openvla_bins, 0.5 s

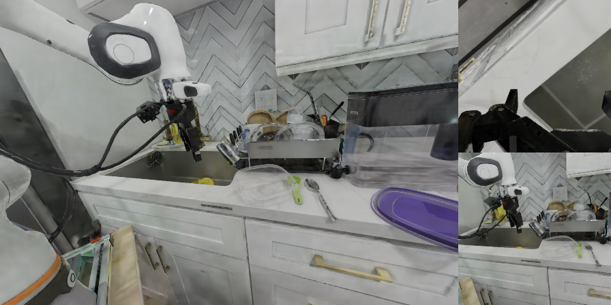R -111 11 457, 13 88 45, -50 -33 80, 88. Camera 275, -12 -94 -33

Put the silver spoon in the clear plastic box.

185 130 113 126 94 103 255
